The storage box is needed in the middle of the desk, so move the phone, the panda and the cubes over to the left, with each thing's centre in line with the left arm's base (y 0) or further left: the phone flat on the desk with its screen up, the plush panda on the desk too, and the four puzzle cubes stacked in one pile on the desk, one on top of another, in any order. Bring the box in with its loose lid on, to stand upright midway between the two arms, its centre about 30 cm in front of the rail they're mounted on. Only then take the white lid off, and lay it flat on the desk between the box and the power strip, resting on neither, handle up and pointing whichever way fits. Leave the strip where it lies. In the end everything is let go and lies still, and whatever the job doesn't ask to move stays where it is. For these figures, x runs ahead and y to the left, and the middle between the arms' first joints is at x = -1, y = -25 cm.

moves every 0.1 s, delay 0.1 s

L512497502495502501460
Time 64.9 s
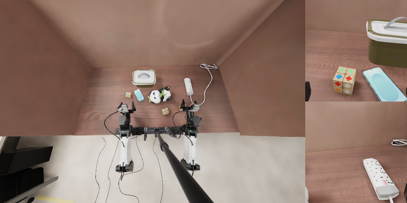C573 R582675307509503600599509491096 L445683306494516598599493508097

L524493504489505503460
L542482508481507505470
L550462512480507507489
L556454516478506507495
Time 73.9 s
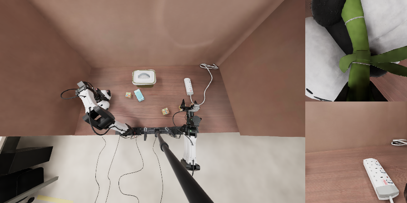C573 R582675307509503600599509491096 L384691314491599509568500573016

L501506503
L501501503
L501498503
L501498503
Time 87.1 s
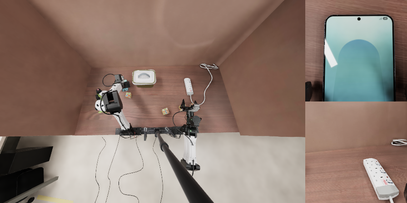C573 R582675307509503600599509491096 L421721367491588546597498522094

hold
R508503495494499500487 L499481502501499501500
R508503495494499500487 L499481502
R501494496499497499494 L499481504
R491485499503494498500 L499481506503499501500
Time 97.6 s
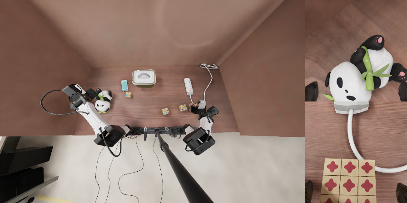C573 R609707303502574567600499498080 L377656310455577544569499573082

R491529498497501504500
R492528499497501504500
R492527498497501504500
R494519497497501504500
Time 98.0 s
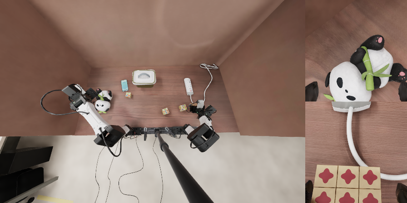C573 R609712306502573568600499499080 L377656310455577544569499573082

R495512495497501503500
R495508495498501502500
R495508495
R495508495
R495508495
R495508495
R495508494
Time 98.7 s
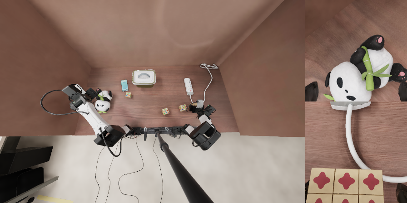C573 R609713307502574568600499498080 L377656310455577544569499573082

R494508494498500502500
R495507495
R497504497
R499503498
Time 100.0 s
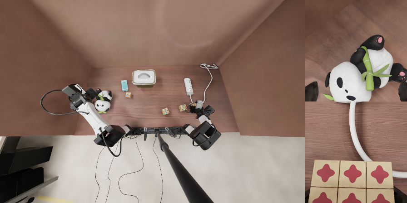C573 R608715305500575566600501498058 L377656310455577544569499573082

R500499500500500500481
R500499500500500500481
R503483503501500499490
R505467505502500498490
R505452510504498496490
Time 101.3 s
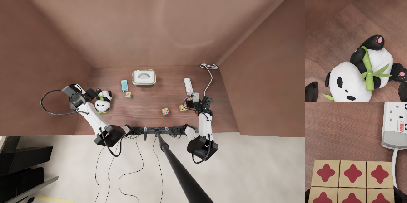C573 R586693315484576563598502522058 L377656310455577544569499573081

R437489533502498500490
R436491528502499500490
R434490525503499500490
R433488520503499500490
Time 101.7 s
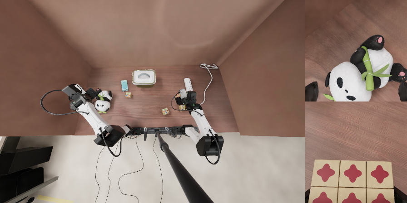C573 R561694322476577559593501536058 L377656310455577544569499573081

R431487517504498501490
R429487512504498501490
R427487509505498502490
R425488505505497502490
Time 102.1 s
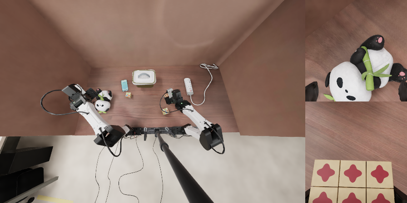C573 R535696323470578555588501547058 L377656310455577544569499573081

R425487503505497502490
R424488500505497502490
R423487499505497503490
R422487496505496504490
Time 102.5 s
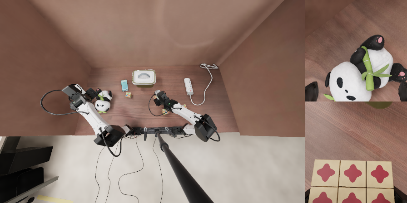C573 R510697319465579551582500557058 L377656310455577544569499573081

R421487494505496504490
R419488492505495504490
R419489491504495504490
R420490489504495504490
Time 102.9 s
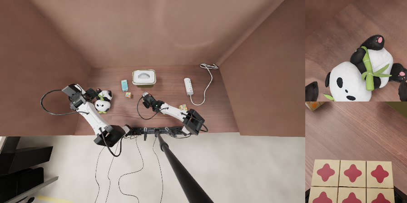C573 R483698314459578547576500565058 L377656310455577544569499573081

R420491488504494503490
R419492487503494503490
R418494487503493503490
R419496486503493504490
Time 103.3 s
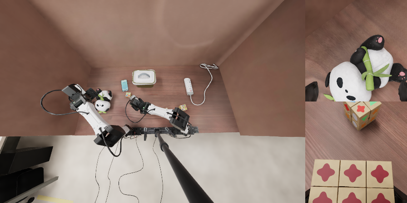C573 R458700308454578543568500573058 L377656310455577544569499573081

R420498486503493504490
R427501486503494504490
R434503488503494504490
R442509489503495503490
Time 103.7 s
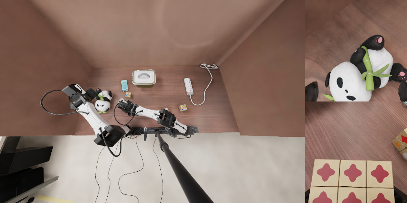C573 R433704302450578538561500580058 L377656310455577544569499573081

R446513490503495503490
R460516492503496503490
R473517494503497503490
R485512498502498503490
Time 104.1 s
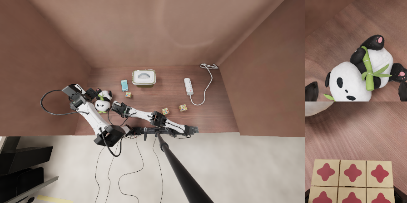C573 R419713299448578535557500582058 L377656310455577544569499573081

R488505501503499504490
R491500500502499503490
R494501499
R496502499
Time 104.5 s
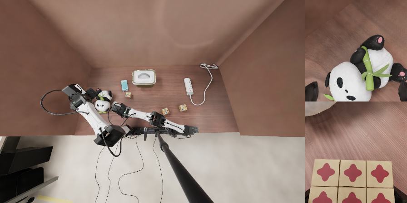C573 R417715299446576536556501583058 L377656310455577544569499573081

R495501499
R495499499
R495498499
R495498499
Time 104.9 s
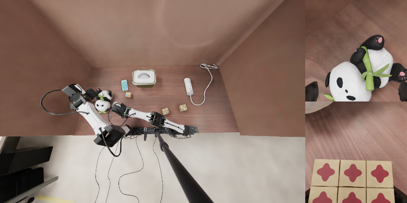C573 R417716299446576536556501583058 L377656310455577544569499573081

R496498499
R497499499
R498498499
hold
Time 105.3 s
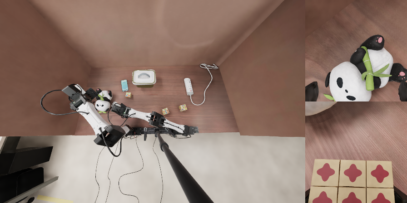C573 R416716299446576536556501583058 L377656310455577544569499573081

hold
hold
hold
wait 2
R500499501501500500529
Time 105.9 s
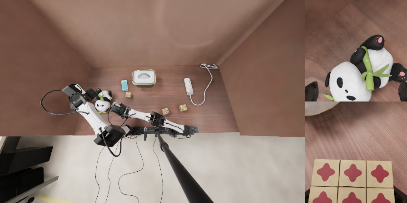C573 R416715299445576536555501583058 L377656310455577544569499573081

R500499501501500500529
R500499501501500500520
hold
hold
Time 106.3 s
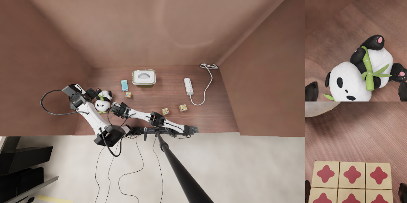C573 R415715299445576536555500583085 L377656310455577544569499573081

hold
R505485497
R510469495500501500500
R523453496501505501500
R533437498502509502500
R550432507503516505474 L513503498499505500500
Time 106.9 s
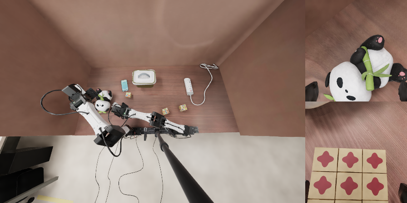C573 R420712298449577537556497583085 L377656310455577544569499573081

R564439514504521506474 L526505496499510499500
R578456517504524504487 L549511491497518499500
R585469519504525502500 L570514489497526498500
R587476519503525501500 L583515490497532498500
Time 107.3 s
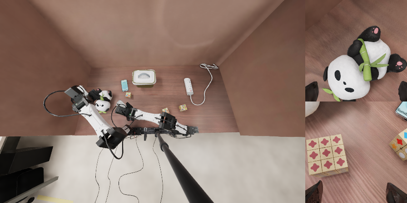C573 R438695298452573549568496573060 L384658308459579546574500567081

R589476522504525502500 L585517490497535498500
R589475523504526503500 L587520491496536498500
R589475522505525503500 L586521490496537499500
R590476520505525503500 L586522489496536499500
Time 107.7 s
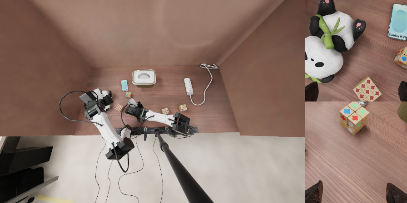C573 R464689302465571561582492557060 L411662304478581554592500538081

R592478518505525502500 L584522487496535499500
R593479516504526502500 L584523486495534499500
R593480514505526503500 L582523485494533499500
R593481511505525503500 L579524483494531500500
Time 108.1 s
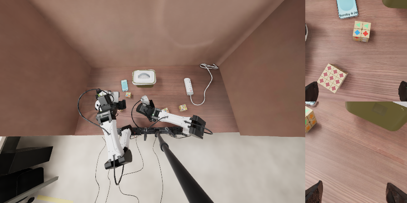C573 R490682306479568570593491537060 L439666301501583555600501498081

R594483508505525502500 L575525482494528501500
R593484505505525502500 L572527481493526501500
R592485503505525502500 L570526482493524502500
R591486500506525502500 L569526484494524503500
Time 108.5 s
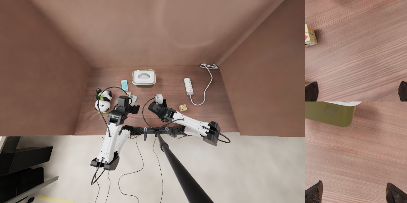C573 R518675308495565576599491514060 L468671296522585547591500458081

R591486498506524502500 L569528484494523504500
R591488495505524501500 L568531483493524505500
R590489493505523500500 L568531483493525505500
R588490490504522499500 L568530483495526505500
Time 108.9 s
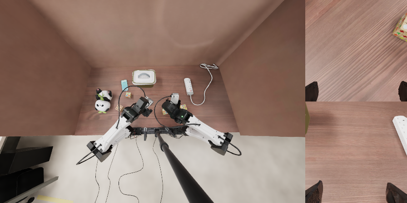C573 R546668308513560579599494489060 L494678292532589533572500430081

R587492488503521498500 L571526484496528504500
R585493485502520497500 L569525488497530502500
R582497482500518497500 L567526490498532501500
R578499480498515497500 L547529492498524501500
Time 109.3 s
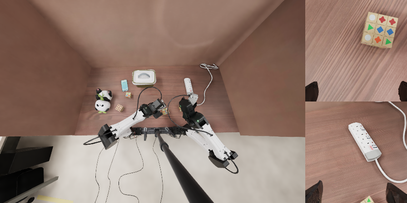C573 R576660305534553578592499460060 L516689289534592519549500413081

R574500482497513498500 L531529494499515500500
R568501483496509498500 L515517495499508499500
R563503486495506500500 L506509493499505499500
R558501489497504501500 L502506491498504500500
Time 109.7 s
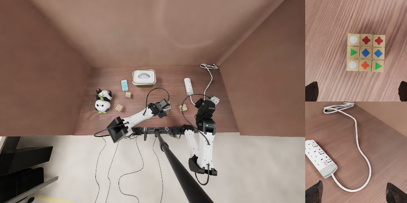C573 R607654298558549566575500434060 L526696290536592514537500407081

R555498494499503502500 L501506491498504500500
R542495499500500502500 L500506491498503501500
R531492501502499502500 L500506491498503501500
R513493503503496501500 L500506493498503501500
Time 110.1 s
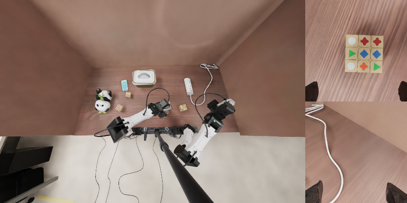C573 R628653293566551555565498424060 L527696289537592513536499407081

R502494503503496501500 L499506495
R496496502502496500500 L498506496
R497496501502497500500 L498504497
R497497500 L499502499
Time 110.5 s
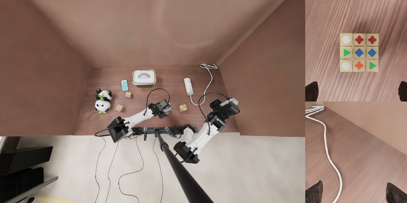C573 R631653294565551557566499425060 L527697288537592511534498406081

R498497499
R498497499
R498498500
R499498500
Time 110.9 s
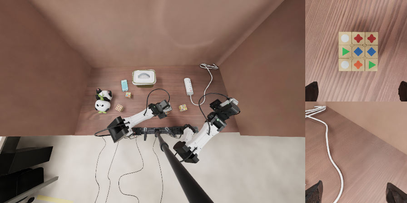C573 R630653294563551558568500426060 L527698288536593511534498406081

hold
hold
hold
hold
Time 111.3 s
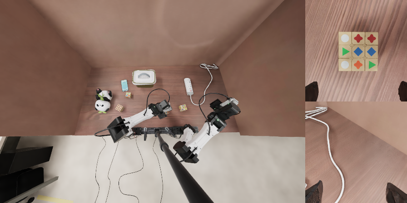C573 R630652294563551559568500427060 L527698288536593511534498406081

L505510501
L510519501
L513533502
L513541502
L511539503
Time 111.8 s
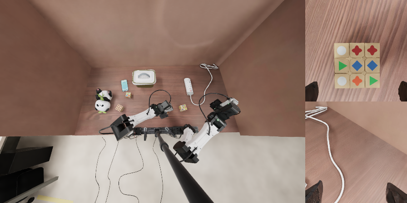C573 R630652294563551559568500427060 L531704289538592511532498405081

L508533502
L506524503500498501488
L505518503500497501488
L501511502500497501494
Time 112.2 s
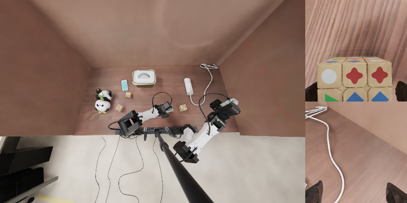C573 R630652294563551559568500427060 L535715289538592510531498405073

L499506501
L498502502
L498501502
L498501502
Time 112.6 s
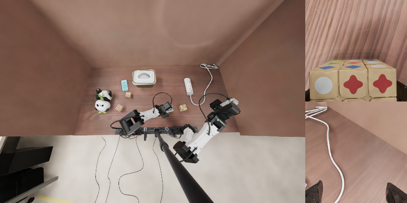C573 R630652294563551559568500427060 L536717289537592510531498405070

L498501502
L498501502
L499501501
hold
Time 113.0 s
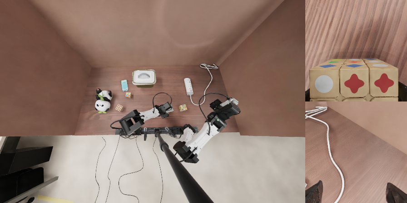C573 R630652294563551559568500427060 L535717289537592510532497405070

hold
hold
hold
L500500500500501500467
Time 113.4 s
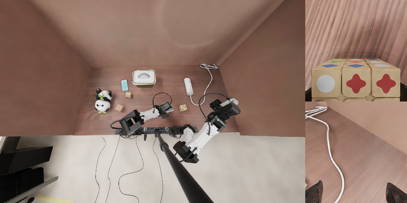C573 R630652294563551559568500427060 L535717290537592511533498406070

L500500500500501500467
L500500500500501500482
L500500500500501500482
L500500500500500500482
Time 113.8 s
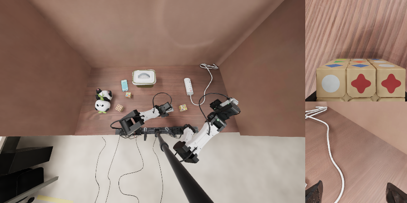C573 R630652294563551559568500427060 L535717290536592511533498406056

L502482502501498499490
L505463504501495498490
L495452505500484498490
L489444508501473496490
L477444512503463495490
L468449514503458495490
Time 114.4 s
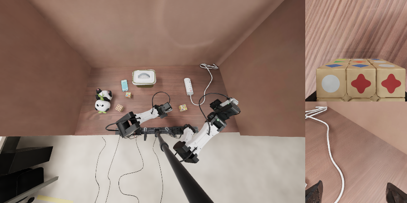C573 R630652294563551559568500427060 L528711287527596511547497412056

L458458514503455496490
L449467513502454497490
L440474512502454498490
L436476513503453499490
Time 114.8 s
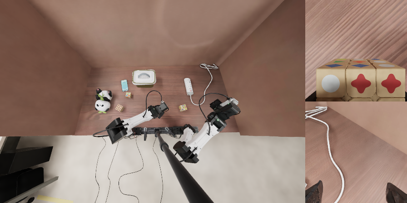C573 R630652294563551559568500427060 L515700288519596521577499437056

L435477512504453498490
L434478512505454498490
L431480512505454498490
L430482511505454499490
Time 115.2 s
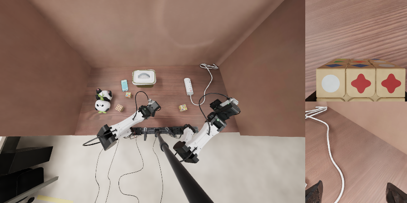C573 R630652294563551559568500427060 L494695289505596527597501476056

L429483509506455499490
L428485508506456500490
L428485507507457500490
L428487506507458501490
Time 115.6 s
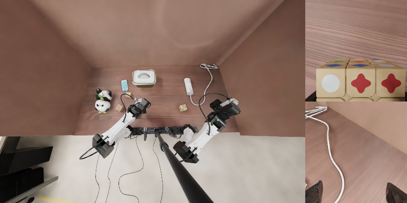C573 R630652294563551559568500427060 L471691291491595528597502523056

L428489504506459502490
L428490502506460503490
L431495500505461504490
L434499499505463505490
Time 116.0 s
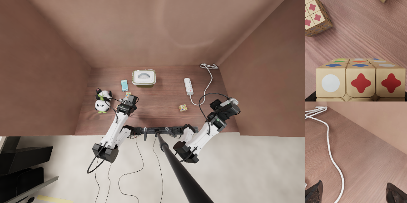C573 R630652294563551559568500427060 L449689293478594525577501564056

L448508500504474504490
L460516499503485504490
L476513497500494503490
L487506495499499503490
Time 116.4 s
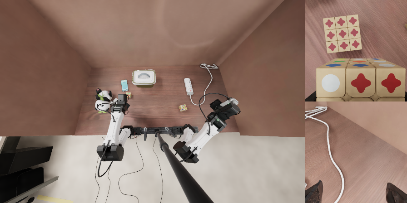C573 R630652294563551559568500427060 L433693294470593522556499583056

L493499498
L495497499
L495496499
L494496499
